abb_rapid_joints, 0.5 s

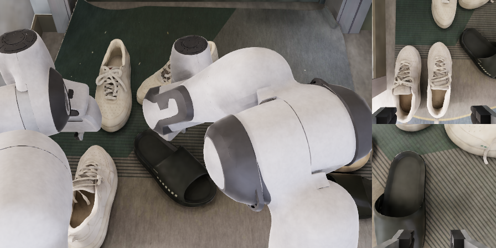R joints 20 13 -1 -132 0 146 14, 504 -42 163, 1 0 -100, 76 -65 1, 36. L joints 28 -33 -23 -153 -15 122 62, 365 240 314, 1 -1 -100, 0 -100 1, 76. Camera -170 -31 1133, 57 0 -82, 0 -100 0
T_ROB_R: MoveAbsJ [19.9,13.3,-1.3,-131.5,-0.3,145.5,14.3], vmax, fine, tool0;
T_ROB_R: g_MoveTo 36.3;
T_ROB_L: MoveAbsJ [28.4,-33.4,-22.8,-153.4,-15.0,121.7,61.8], vmax, fine, tool0;
T_ROB_L: g_MoveTo 75.5;

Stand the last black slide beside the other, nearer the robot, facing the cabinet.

T_ROB_R: MoveAbsJ [21.7,16.2,-0.9,-130.5,-1.1,147.1,18.4], vmax, fine, tool0;
T_ROB_R: g_MoveTo 38.0;
T_ROB_L: MoveAbsJ [28.5,-33.6,-23.0,-153.4,-14.8,121.4,61.5], vmax, fine, tool0;
T_ROB_L: g_MoveTo 77.7;
